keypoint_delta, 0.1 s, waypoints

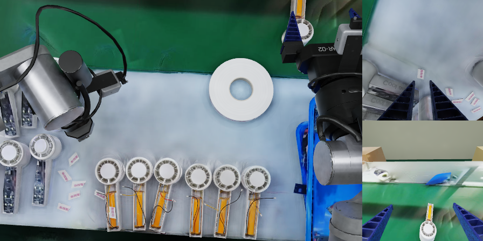R 249 781 326, -7 25 96, 100 3 7, 103. L -215 967 172, 1 100 1, 50 0 -86, 28. Camera 1005, 0 99 17, 100 0 0

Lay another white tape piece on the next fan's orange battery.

L499514502497500494500500506
